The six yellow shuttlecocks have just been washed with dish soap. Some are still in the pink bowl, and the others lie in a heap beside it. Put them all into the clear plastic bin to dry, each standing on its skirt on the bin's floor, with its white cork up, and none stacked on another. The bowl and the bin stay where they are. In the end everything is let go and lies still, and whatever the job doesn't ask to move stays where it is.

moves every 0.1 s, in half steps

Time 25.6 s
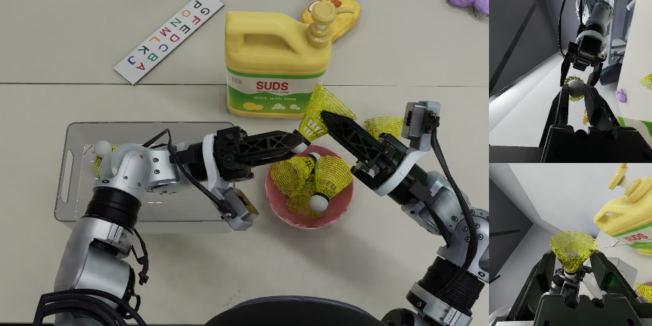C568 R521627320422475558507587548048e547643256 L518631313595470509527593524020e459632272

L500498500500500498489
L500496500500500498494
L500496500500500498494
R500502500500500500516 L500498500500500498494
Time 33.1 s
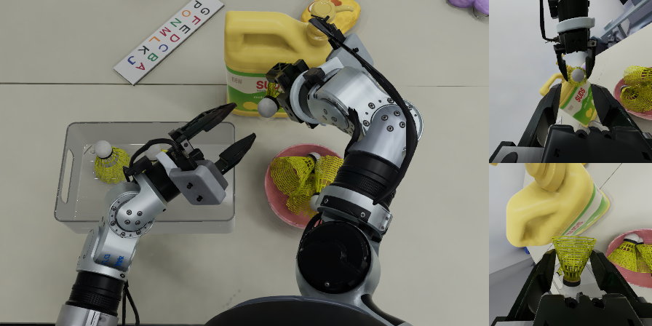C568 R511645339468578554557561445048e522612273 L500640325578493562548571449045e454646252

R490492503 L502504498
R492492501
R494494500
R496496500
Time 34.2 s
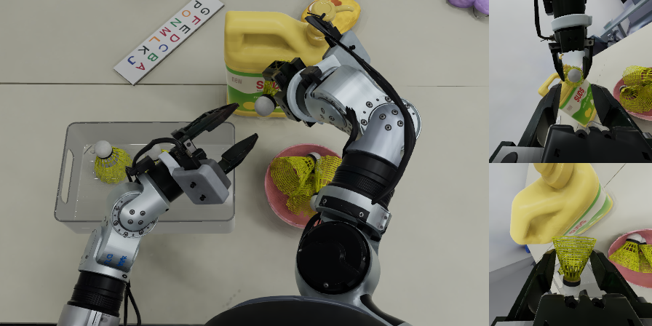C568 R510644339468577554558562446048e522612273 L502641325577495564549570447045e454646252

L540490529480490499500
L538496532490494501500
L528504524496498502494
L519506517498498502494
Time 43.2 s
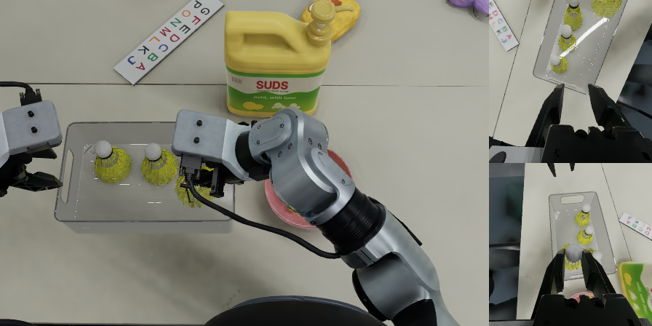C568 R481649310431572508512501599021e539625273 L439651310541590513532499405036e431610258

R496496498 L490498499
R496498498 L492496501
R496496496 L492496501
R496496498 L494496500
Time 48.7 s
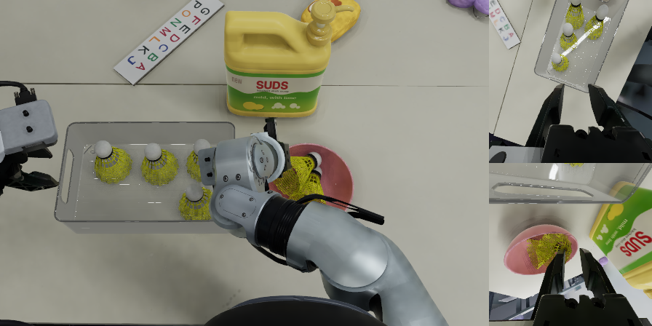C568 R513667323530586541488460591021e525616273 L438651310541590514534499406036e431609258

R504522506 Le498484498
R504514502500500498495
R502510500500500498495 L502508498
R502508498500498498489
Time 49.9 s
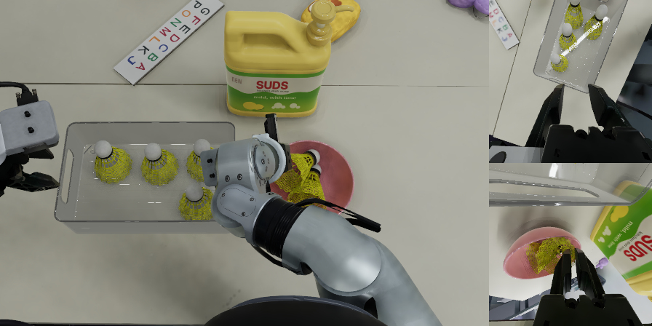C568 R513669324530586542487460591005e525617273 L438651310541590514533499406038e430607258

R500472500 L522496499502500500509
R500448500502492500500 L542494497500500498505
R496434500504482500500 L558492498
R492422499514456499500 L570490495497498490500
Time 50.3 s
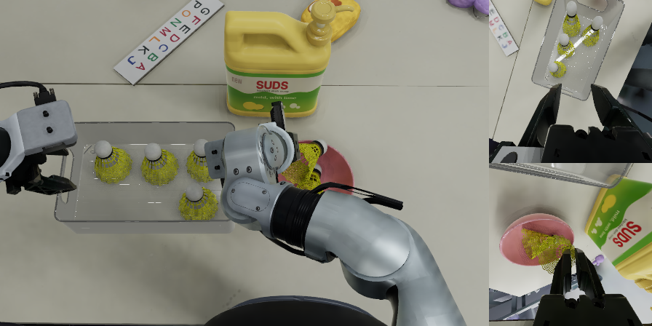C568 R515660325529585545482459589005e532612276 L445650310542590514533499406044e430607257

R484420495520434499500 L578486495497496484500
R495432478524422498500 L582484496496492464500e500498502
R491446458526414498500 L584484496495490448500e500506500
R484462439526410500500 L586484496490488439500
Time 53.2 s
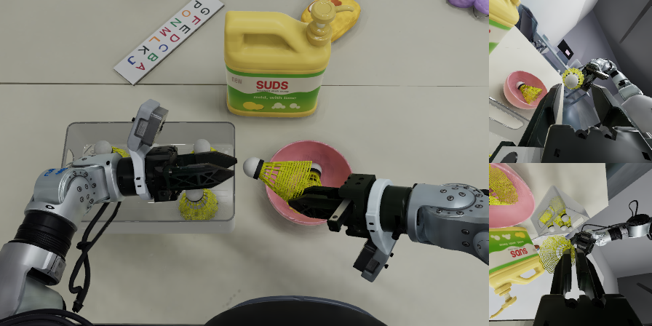C568 R513640298418551526448452429005e580594257 L497639308599486505492423437044e443629265

L512516501469504488500
L516506503484502495500
L530496502
L538494503
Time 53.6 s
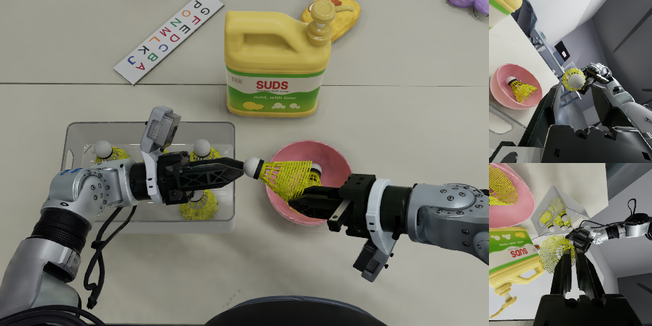C568 R513640298418551526448452429005e580594257 L501641308598481506486415449044e446631266

L534490502500500500494
L524490502500500500494
L514494503502500500487
L506498502500500502487
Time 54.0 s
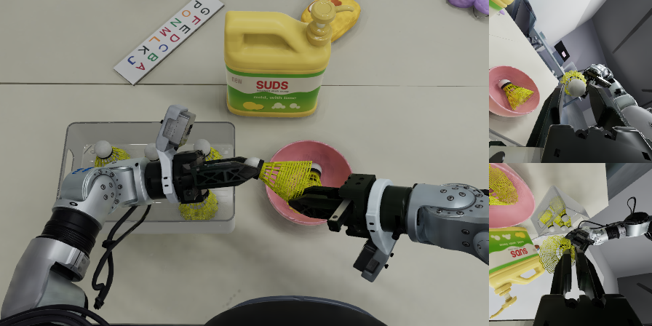C568 R513640298418551526448452429005e580594257 L505640308598480506486415449032e448632266

L502498502502500502487
L500496502502500502487
L500496502500500500487
L500496502500500500488
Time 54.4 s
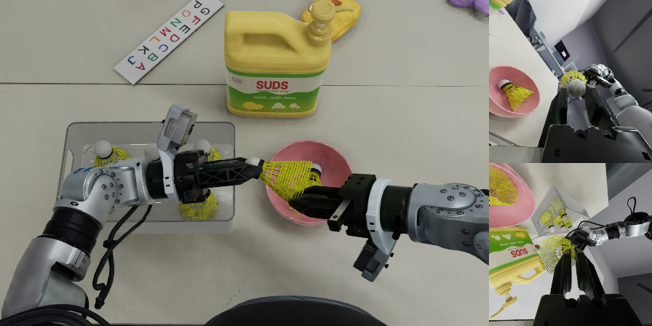C568 R514641298418551526448452429005e580594257 L506640308598481506486415449021e448632267

L498496502500500500488
L498498502500500500489
L498498502500500500494
L500498500500500500494
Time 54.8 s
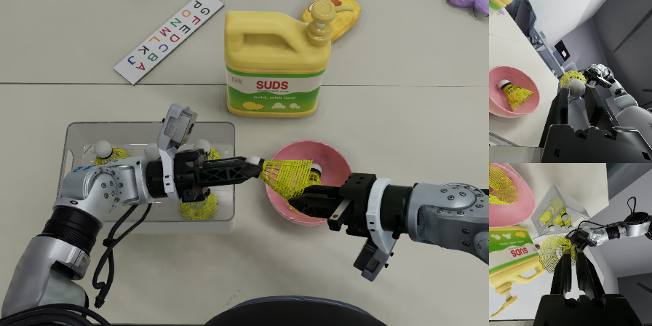C568 R514640298418551526448452429005e580594256 L506640308598481505486415449020e448631267

R500502498498500500518 L500500500500500500494
R502500498498500500518 L500500500500500500504
R510496495500500500512 L480506499508498524500
R518490495 L462510499515498549500
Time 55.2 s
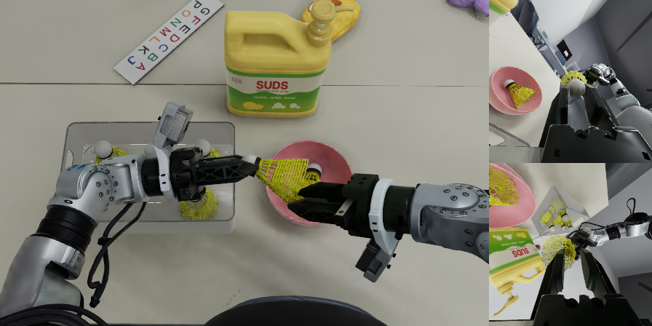C568 R515640298418551526448452430021e580594256 L503640309599488506494416446020e445629266

R524502502495510492500 L430514499520498565500
R527518508489518483500 L418516496519500567500
R520542525480534469500 L394520501521498569500
R514556535473546462500 L386522500519500569500
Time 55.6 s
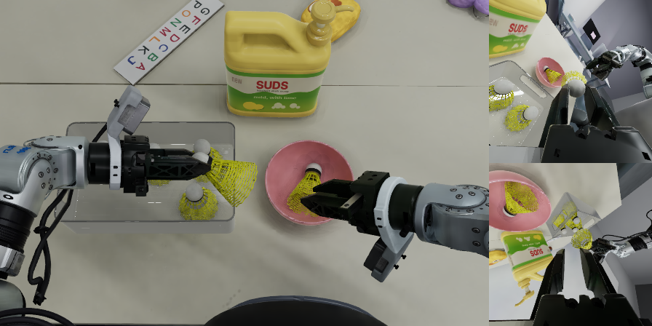C568 R518644301429562533433455441022e579592256 L487641309596527509527428436020e436618263

R509564542471552456540 L382524500517500569500
R513564547469556454540 L378526502517498569500
R517562551471558452529 L380528500517498569500
R524560555471560452510 L378526502519498569500
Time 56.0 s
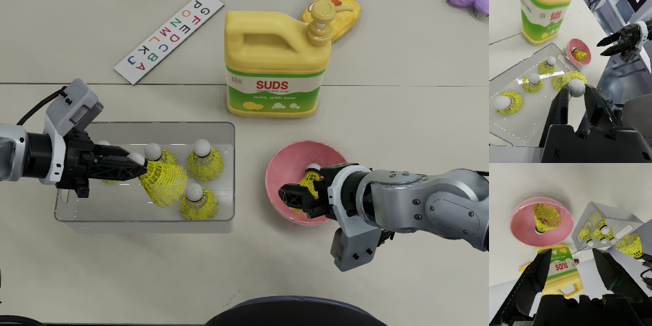C568 R519655307460584536409470472063e570593267 L466644310577561516552452429020e431608259

R529558548471560454500 L382522504521498571500
R537556546473560454500 L388520506521498571500
R538544535473562454500 L412520506521498571500
R532534524473560452500 L430516507521496573500
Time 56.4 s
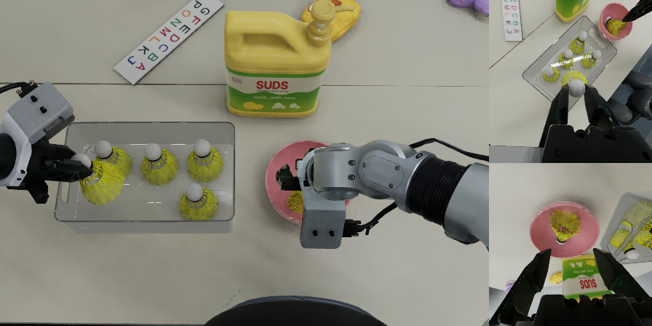C568 R522664313493595529400492502064e557597275 L450646310551582524565482426020e429603255

R525516512482542469500 L460512503513496547500
R523502510495522484500e484514505 L478508501506498524500
R519496509502508494500 L486504503503498508500
R507494508 L486504501500496506500
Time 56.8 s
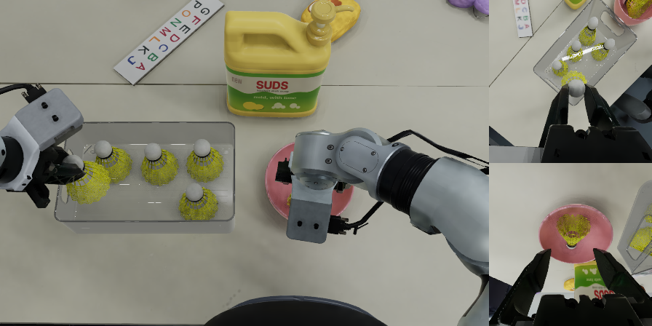C568 R524667313510597520402505520064e551600277 L447647310535589529566498425020e429601254

R503492510 L488504501500496506500
R503494508 L486504501500496504500
R505496508 L490502501
R502496504 L494500500
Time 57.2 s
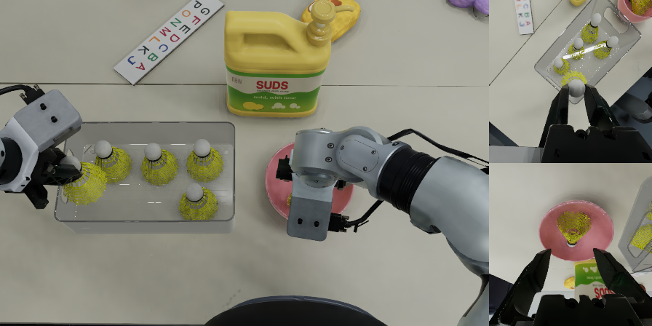C568 R525666314510597522402506520064e551600277 L446648310533590529567499426020e429601254

hold
hold
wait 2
R500512500 L504506496
R498524500 L507512489504500500500
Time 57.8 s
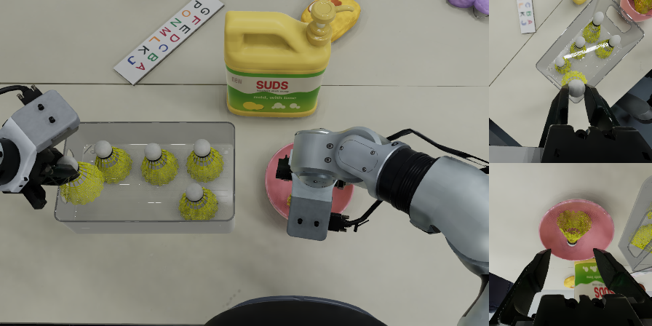C568 R524667315511597522402506520064e550600278 L445649310532590530568500427020e428601253

R500534500 L509528491
R500536500500502500500 L512538497
R502544506 L510558503
R505552510 L508574501
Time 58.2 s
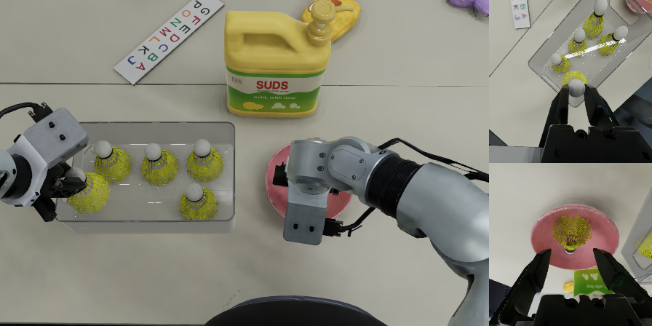C568 R524673315510597522402506520064e548604278 L445657309532590531567501426020e428604252

R509548513 L506576502
R511540511 L504566502
R511528507 L500552502
R508522503 L500540500
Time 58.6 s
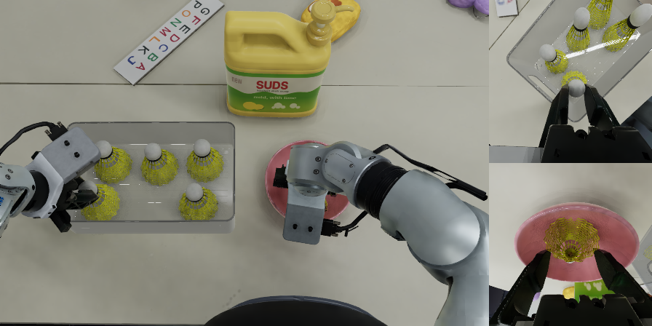C568 R524679317510597523402506521064e546609278 L446668309533589531567501426020e428609253

R506514502498500500494 L502526500
R506512500498500500494 L502518500
R504508498498500498487 L504512498498500500517
R504508496498500498487 L504508498498500498517
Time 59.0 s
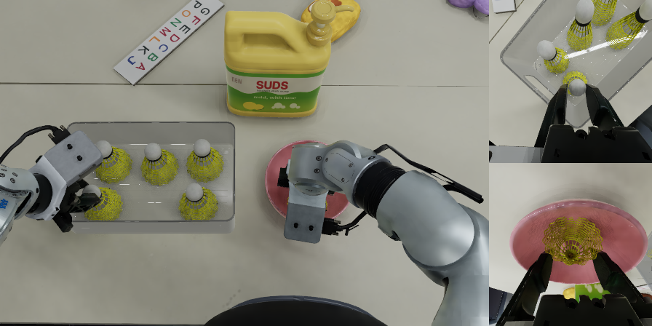C568 R525680317510597523402505521052e545610278 L446670309533589532568501426030e429611253

R504506496498500498487 L504506498498502498511
R504506496498500500487 L504506498
R504504498500500500487 L506504498
R502504498500500500487 L508502497
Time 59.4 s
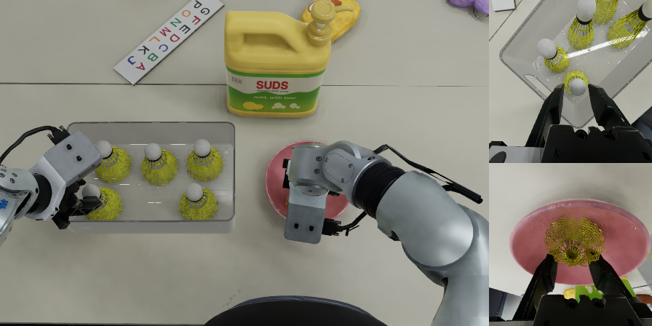C568 R525681317510597523402505521039e545610278 L445671310533589531568501426036e429611253

R502504498500500498487 L506502498
R500502496498500500487
R500502496498500500487
R498504494498500500487
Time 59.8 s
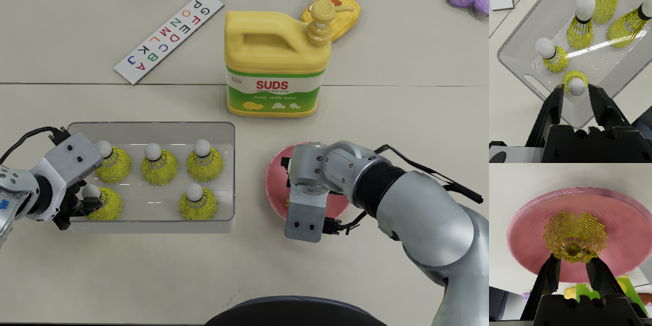C568 R525680318511597523403505522031e545610278 L445671309533589531567501426036e429611253

R498504494498498500487
R498504494498498500487
R500504496498500500494
R500504496498500500494
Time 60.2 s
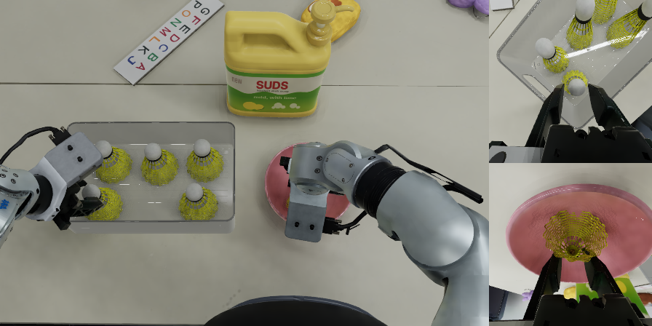C568 R525680318511597524403506522029e545610278 L446671309533589531567501426036e429611253

R500488496498500500494 L498480496
R498474496498500500504 L494460494
R498446500502494502500 L521444511493502482509
R493420515510492505500 L552438529486506465509
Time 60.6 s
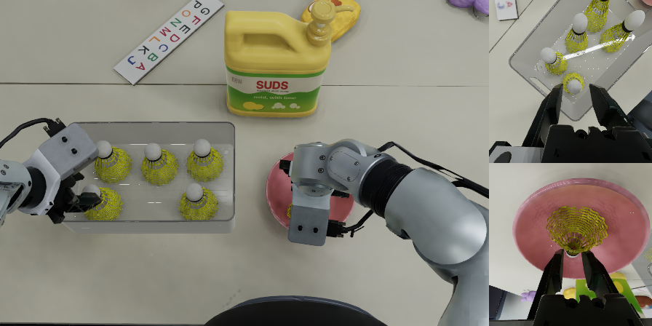C568 R526676316511597521402507518024e548607278 L449663311540587529565495424042e429609254

R482402505523472512504 L588442522476510447505
R467402488531454518504 L600450501470512442500
R500500500500500500504 L500500500500500500500
R500500500500500500504 L500500500500500500500
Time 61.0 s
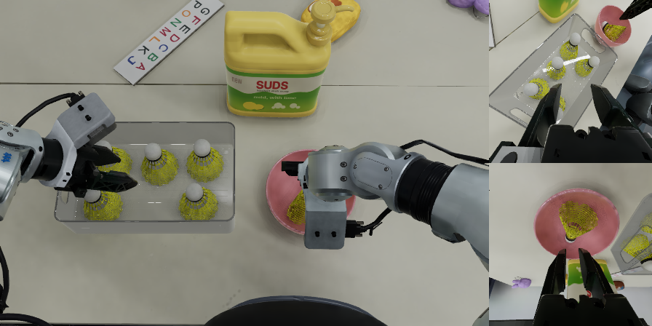C568 R525669313504596526400503506016e555599276 L458658312557580519559476423044e432611261

R507494512502508500504 L496498500
R513466515512500503504 L524488504497504490500
R491484513508498503504
R497484516508502501504
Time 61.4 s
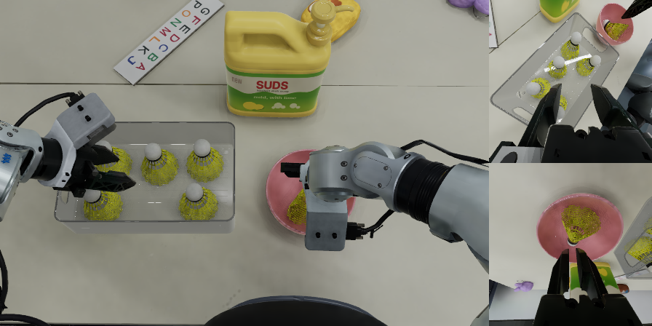C568 R526669313504596526400503506008e555599276 L460657313558579519558476422044e432611261

R497484516506502502504
R499484518506502502504
R499486514506502502504
R499490508504502502504
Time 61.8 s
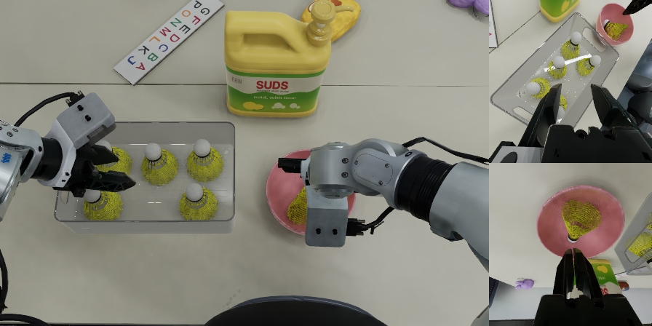C568 R526668314504596528400502507001e555599276 L460657313558579519558475422044e432611261

R496494506502500502504
R496496504
hold
hold
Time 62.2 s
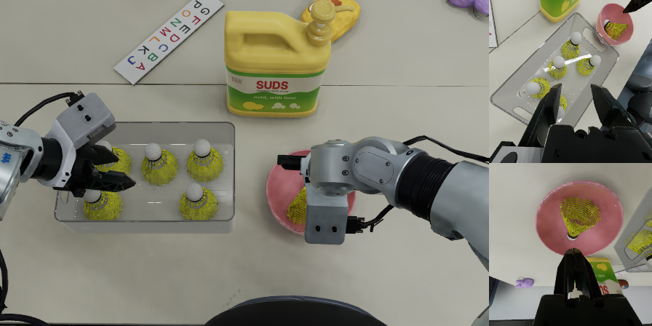C568 R526667315504596529400502507000e555598276 L460657313558579519558475422044e432611261

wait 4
R500488500504506504522
R500478500507512508522
R495466484516532523515
R488464469520546535500
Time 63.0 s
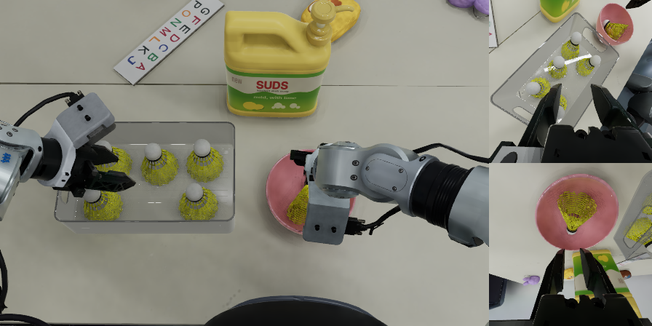C568 R527663315501594535402494519022e559598275 L460657313558579519558475422044e432611261

R474476446527556544500
R467490434529560546500
R467500434531562548500
R470500444535564548500
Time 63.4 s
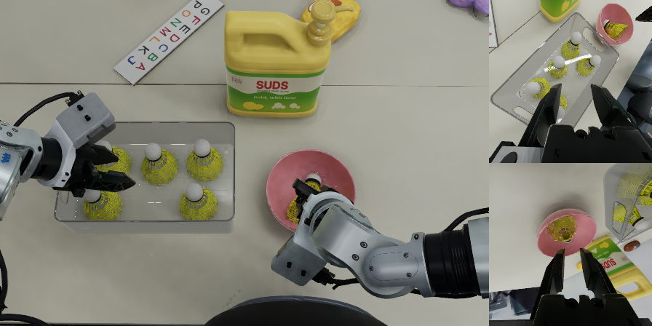C568 R522663305493587548416469545022e565604272 L460657313558579519558475422044e432611261

R480506467535562548500
R493510488533564548500e452600495
R508506503522546531500e475566490
R504500504513522515500
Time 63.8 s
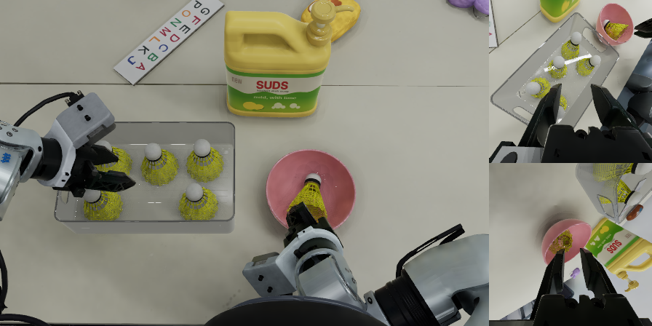C568 R519665301494574567448441561022e557620272 L460657313558579519558475422044e432611261

R504494504506506504500
R500502494
R500504494
R497504492
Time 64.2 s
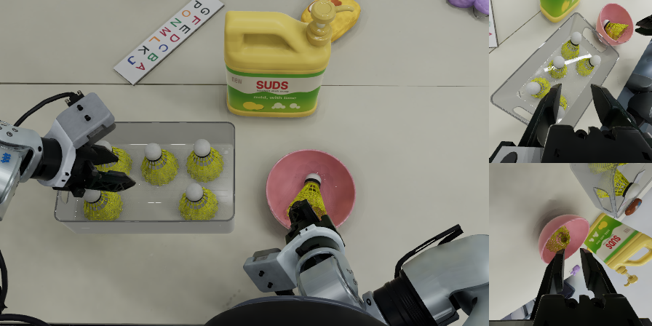C568 R519664302494573569449439561022e557620272 L460657313558579519558475422044e432611261

R500504494
R500502494
R500502496
hold
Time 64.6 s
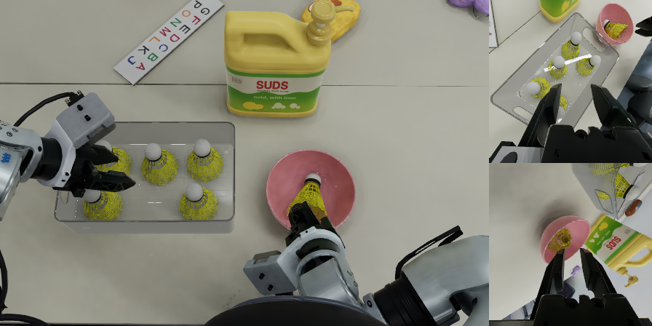C568 R519665301494573568449439561022e557620272 L460657313558579519558475422044e432611261

hold
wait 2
R499510510
R497520520
R498532532
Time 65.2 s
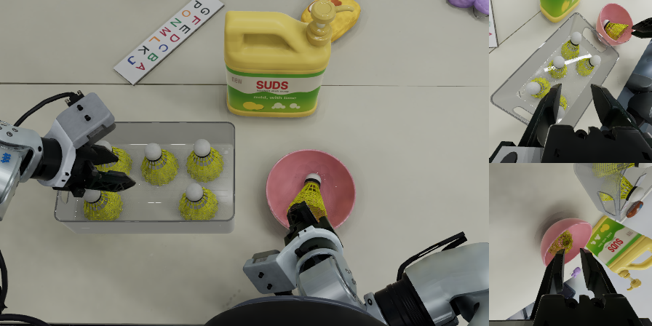C568 R519667302493573568449439561022e558622271 L460657313558579519558475422044e432611261

R499534540e512534477
R499530538e509528479
R496522536
R496512530
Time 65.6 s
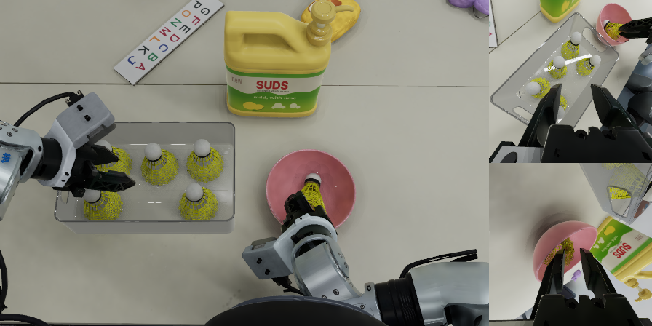C568 R519673308493573568449439561022e559627267 L460657313558579519558475422044e432611261

R497512518
R499508512500500502494
R498504506498500502494
R498502504498500500489
